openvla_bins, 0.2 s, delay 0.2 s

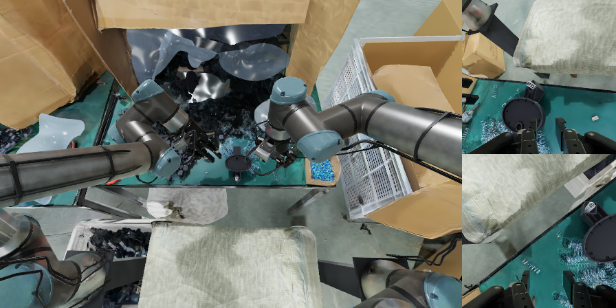R 141 30 700, 4 55 84, -78 -51 37, 46. L -57 10 725, 58 60 55, -81 44 39, 28. Camera 742, -4 -42 -91

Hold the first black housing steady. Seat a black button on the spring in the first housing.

128 128 128 128 128 128 133 121 125 133 95 102 113 82
